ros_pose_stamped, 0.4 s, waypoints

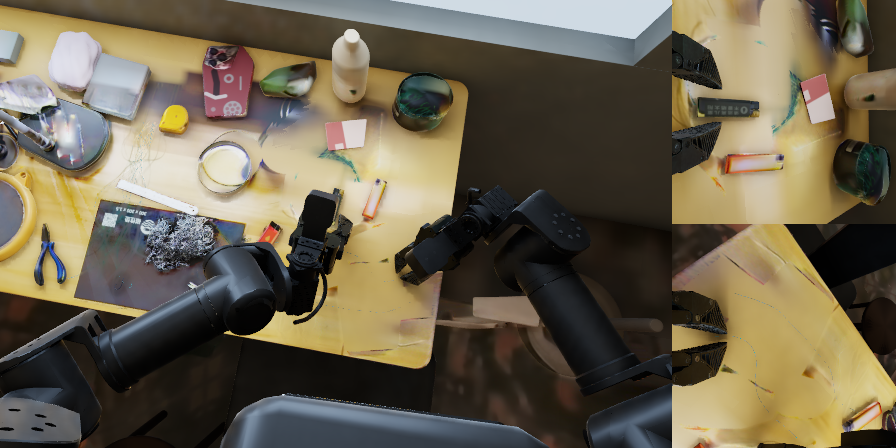R 285 -84 14, -35 34 -87, 69 72 1, 10. L 369 77 20, 61 -6 -79, -10 -100 0, 38. Camera 179 31 928, 19 3 -98, 17 -98 0
right_pose: {position: {x: 0.2846, y: -0.0838, z: 0.0143}, orientation: {x: -0.361, y: -0.898, z: -0.097, w: 0.233}}
right_gripper: {position: 0.0105}
left_pose: {position: {x: 0.3688, y: 0.0772, z: 0.0203}, orientation: {x: 0.944, y: -0.047, z: 0.326, w: 0.018}}
left_gripper: {position: 0.0382}

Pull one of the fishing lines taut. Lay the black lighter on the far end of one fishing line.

right_pose: {position: {x: 0.2837, y: -0.0831, z: 0.0123}, orientation: {x: -0.364, y: -0.897, z: -0.097, w: 0.231}}
right_gripper: {position: 0.0000}
left_pose: {position: {x: 0.3662, y: 0.0758, z: 0.0147}, orientation: {x: 0.945, y: -0.048, z: 0.324, w: 0.017}}
left_gripper: {position: 0.0000}
